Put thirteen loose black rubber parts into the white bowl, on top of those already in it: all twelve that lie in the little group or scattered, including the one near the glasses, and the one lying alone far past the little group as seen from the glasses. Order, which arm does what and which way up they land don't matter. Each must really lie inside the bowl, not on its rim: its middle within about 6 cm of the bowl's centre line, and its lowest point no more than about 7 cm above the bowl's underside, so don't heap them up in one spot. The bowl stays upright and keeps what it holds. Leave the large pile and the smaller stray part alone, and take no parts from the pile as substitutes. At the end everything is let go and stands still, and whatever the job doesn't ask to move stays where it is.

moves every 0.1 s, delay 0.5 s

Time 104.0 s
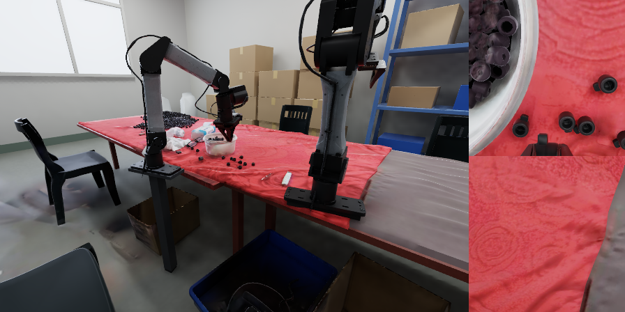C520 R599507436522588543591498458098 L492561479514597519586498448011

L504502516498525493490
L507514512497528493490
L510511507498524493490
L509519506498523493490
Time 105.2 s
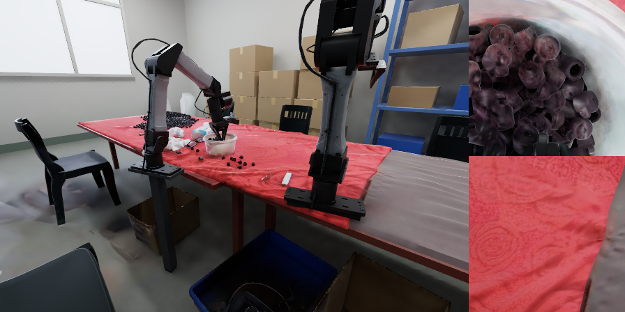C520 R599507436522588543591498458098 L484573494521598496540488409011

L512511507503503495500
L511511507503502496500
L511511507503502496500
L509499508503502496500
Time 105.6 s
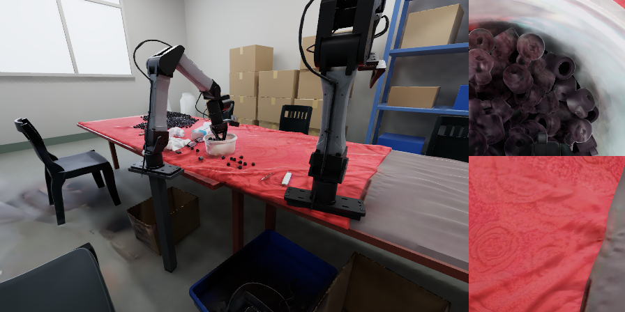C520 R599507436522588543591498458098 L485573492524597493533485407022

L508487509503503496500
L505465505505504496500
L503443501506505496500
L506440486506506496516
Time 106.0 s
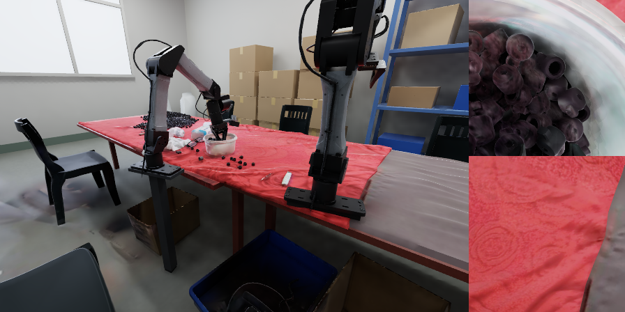C520 R599507436522588543591498458098 L485573492524597493532485406022

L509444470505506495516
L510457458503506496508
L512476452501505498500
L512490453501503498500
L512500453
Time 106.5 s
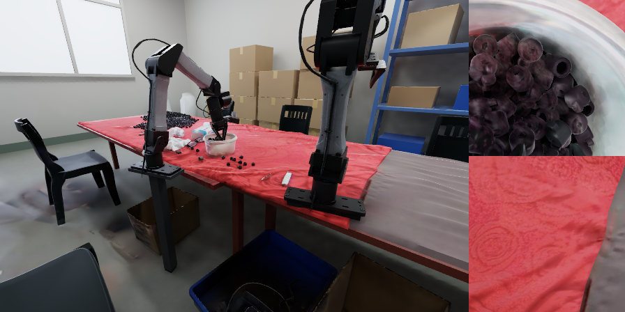C520 R599507436522588543591498458098 L485564494524597497530490405029

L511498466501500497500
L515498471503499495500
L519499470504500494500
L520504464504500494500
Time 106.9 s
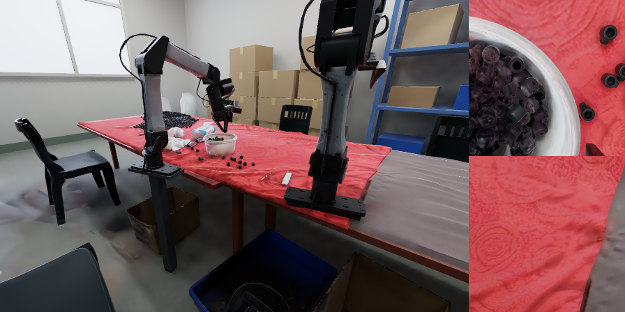C520 R599507436522588543591498458098 L488557481524597499522493403037

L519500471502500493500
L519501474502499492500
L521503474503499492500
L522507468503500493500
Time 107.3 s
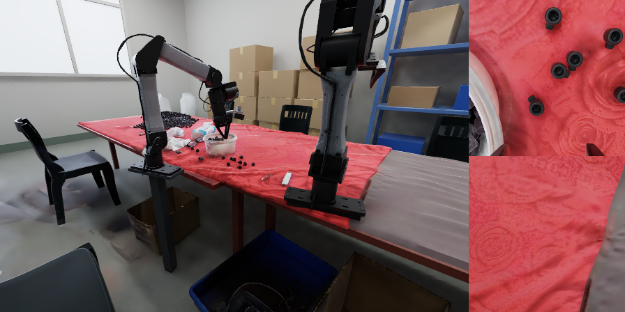C520 R599507436522588543591498458098 L489561469520598499520495402037

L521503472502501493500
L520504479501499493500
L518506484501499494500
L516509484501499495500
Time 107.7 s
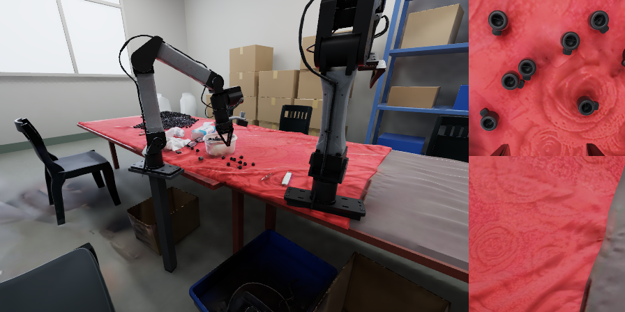C520 R599507436522588543591498458098 L492566460519598501517498402037

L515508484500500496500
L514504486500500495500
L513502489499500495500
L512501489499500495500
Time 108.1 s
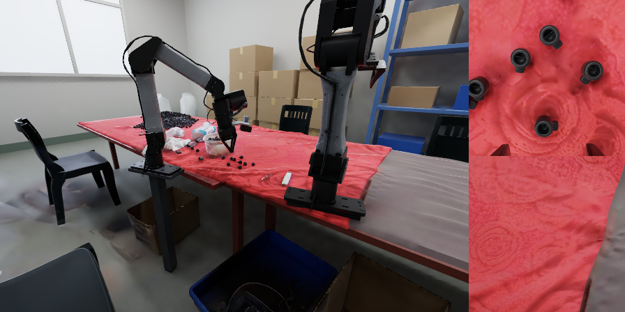C520 R599507436522588543591498458098 L496569452522598503515500401037

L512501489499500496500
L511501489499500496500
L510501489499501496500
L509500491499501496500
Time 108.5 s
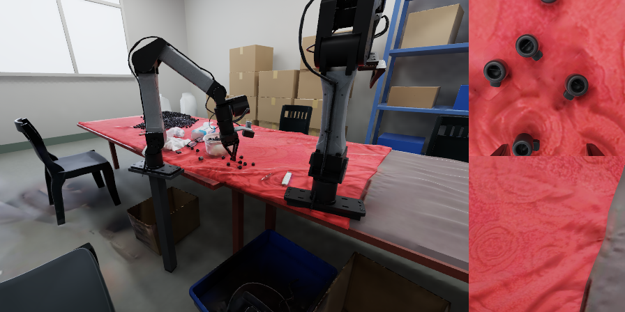C520 R599507436522588543591498458098 L498573448522597504514501401037

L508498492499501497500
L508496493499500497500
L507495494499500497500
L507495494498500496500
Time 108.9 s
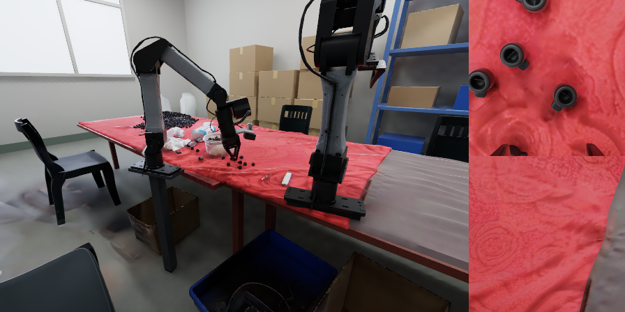C520 R599507436522588543591498458098 L499575447523597505514502401037

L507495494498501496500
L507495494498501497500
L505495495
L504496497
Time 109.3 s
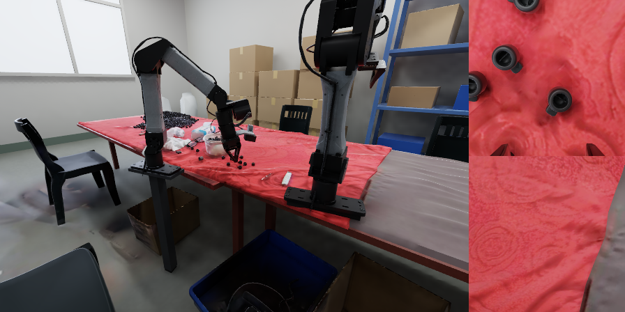C520 R599507436522588543591498458098 L500576446522597505514502401037

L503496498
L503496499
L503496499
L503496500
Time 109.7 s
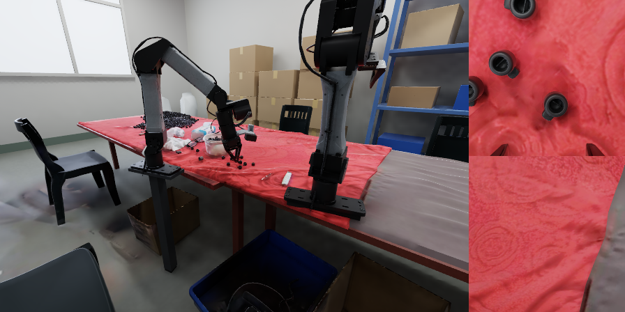C520 R599507436522588543591498458098 L500576445524597505514502401037

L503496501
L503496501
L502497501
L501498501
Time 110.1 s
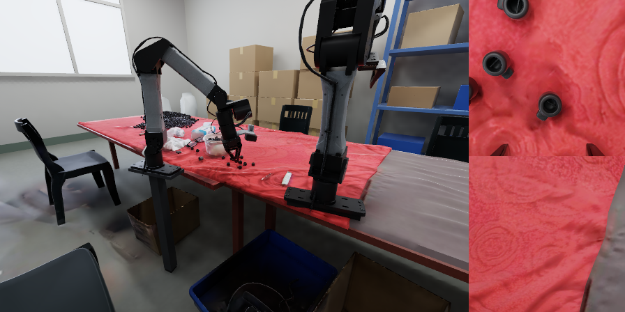C520 R599507436522588543591498458098 L501576445524597504514501401037

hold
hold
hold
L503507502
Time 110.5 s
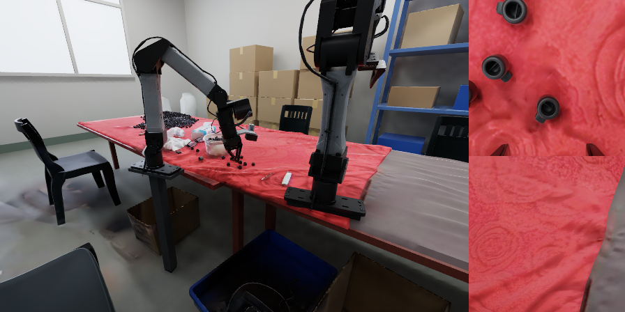C520 R599507436522588543591498458098 L501575445525597504514500401037

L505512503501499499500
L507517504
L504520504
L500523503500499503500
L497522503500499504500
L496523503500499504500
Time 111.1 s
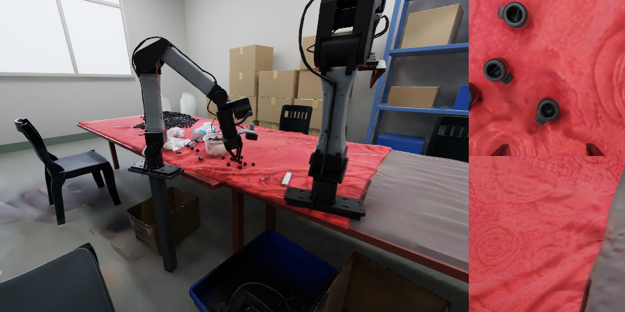C520 R599507436522588543591498458098 L502575445527596504514500401037

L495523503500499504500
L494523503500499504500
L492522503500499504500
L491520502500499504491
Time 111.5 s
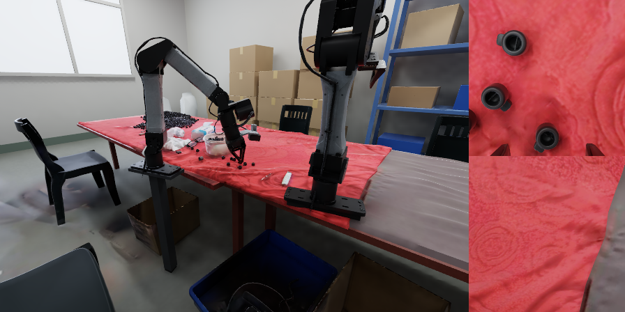C520 R599507436522588543591498458098 L506577445529596504514500401037

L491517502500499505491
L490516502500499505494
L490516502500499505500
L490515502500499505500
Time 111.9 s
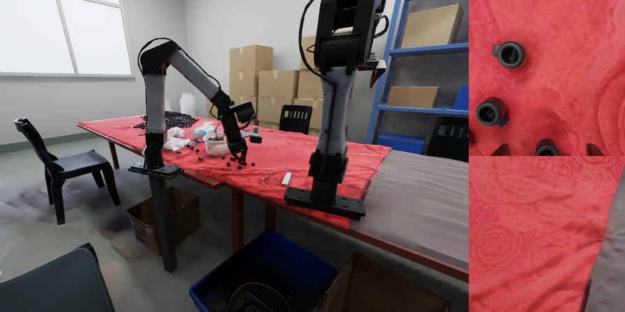C520 R599507436522588543591498458098 L507579445530595504514500401037

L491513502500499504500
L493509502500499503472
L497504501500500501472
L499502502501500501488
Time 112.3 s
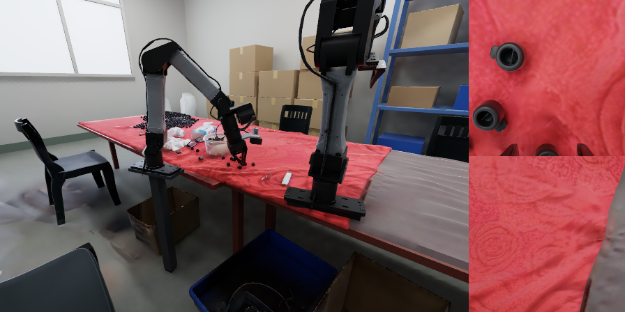C520 R599507436522588543591498458098 L507580446529595504514500401028

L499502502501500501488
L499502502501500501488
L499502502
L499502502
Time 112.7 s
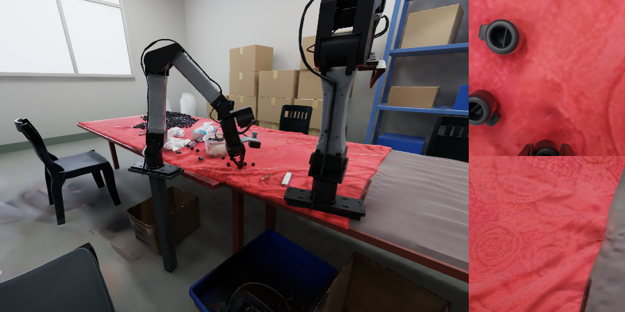C520 R599507436522588543591498458098 L505583445526596503514499401013

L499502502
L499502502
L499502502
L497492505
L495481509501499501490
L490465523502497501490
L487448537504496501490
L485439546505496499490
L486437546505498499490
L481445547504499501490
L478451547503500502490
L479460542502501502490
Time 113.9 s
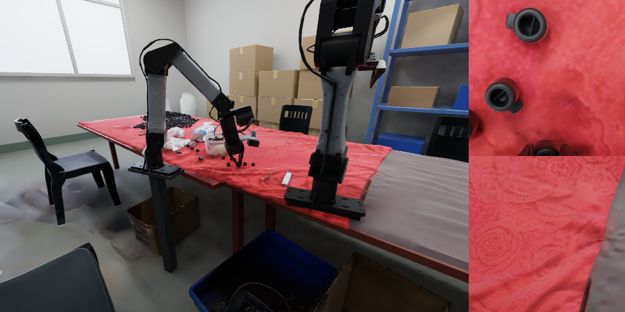C520 R599507436522588543591498458098 L502579452523597505519501402013

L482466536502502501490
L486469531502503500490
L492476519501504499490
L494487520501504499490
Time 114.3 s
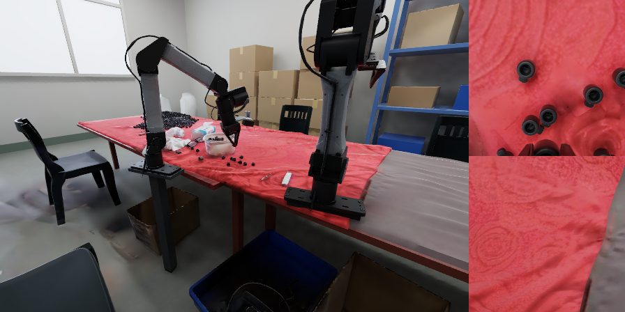C520 R599507436522588543591498458098 L498563471523596512528506404013

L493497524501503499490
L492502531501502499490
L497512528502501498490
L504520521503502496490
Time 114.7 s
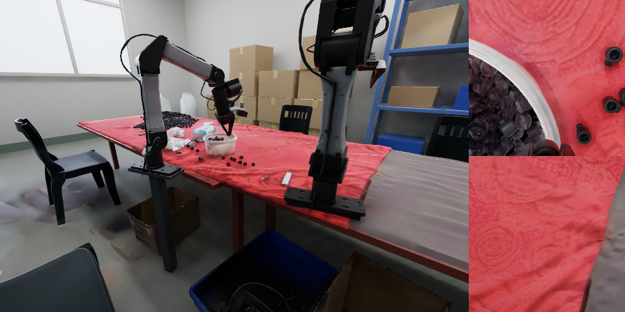C520 R599507436522588543591498458098 L492556485521596516531509405013

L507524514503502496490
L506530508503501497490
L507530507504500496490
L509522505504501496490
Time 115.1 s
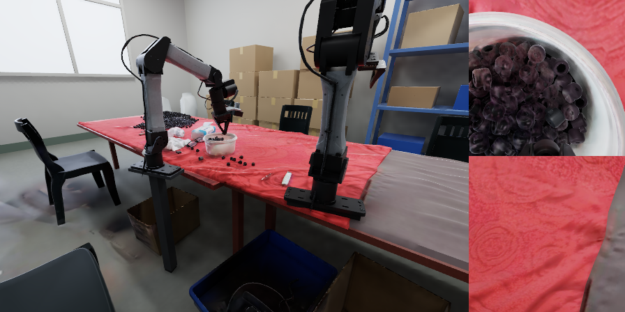C520 R599507436522588543591498458098 L486560494517597517533511406013

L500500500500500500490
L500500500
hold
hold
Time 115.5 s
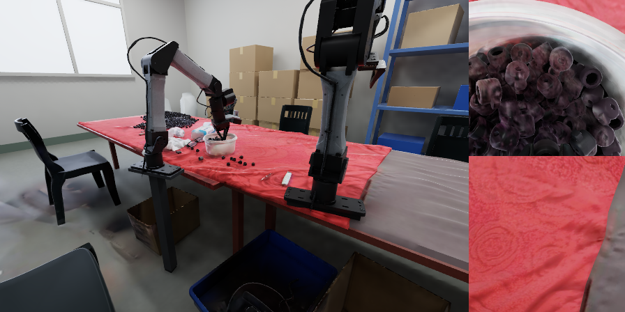C520 R599507436522588543591498458098 L486571497516597518533512406013

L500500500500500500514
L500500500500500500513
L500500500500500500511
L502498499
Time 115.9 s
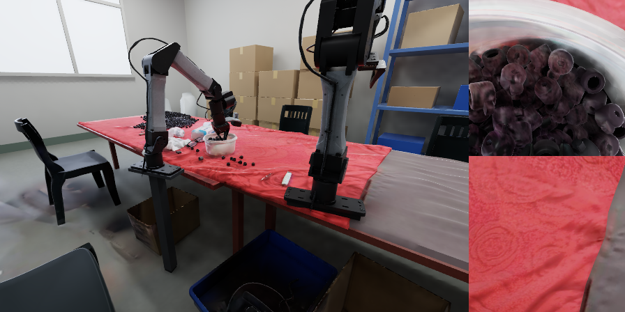C520 R599507436522588543591498458098 L486571497517597518533512406013

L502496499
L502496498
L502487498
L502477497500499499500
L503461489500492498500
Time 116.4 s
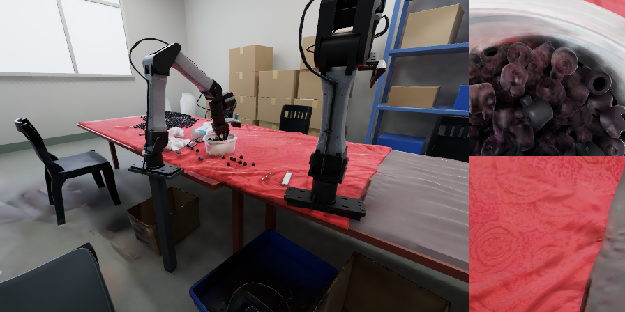C520 R599507436522588543591498458098 L485572497515597519534512407025

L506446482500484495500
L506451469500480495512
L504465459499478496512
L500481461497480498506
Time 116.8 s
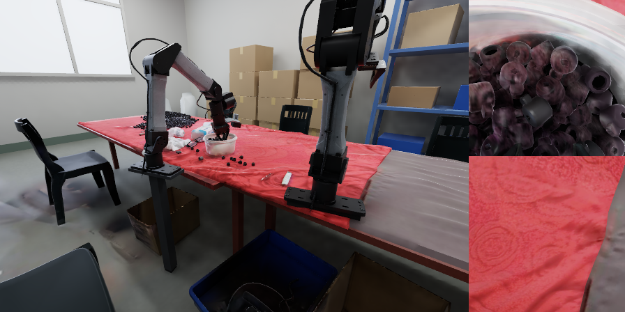C520 R599507436522588543591498458098 L485572496514597517533512406025

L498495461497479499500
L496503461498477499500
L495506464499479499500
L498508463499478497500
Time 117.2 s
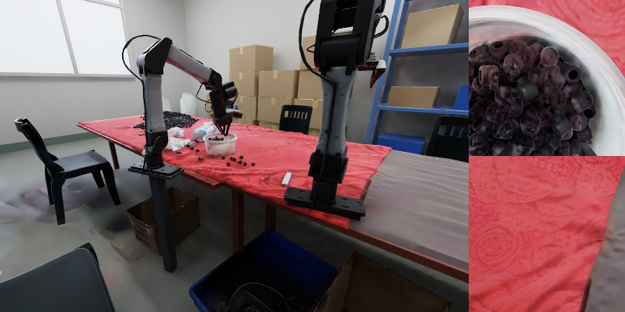C520 R599507436522588543591498458098 L488558489517596520546510412037

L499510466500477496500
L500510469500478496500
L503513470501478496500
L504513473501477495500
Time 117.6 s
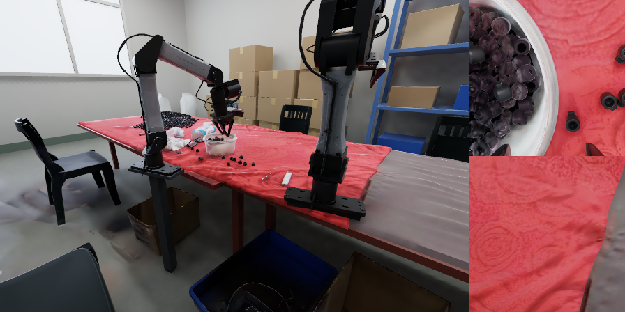C520 R599507436522588543591498458098 L489559476514597519560507420037

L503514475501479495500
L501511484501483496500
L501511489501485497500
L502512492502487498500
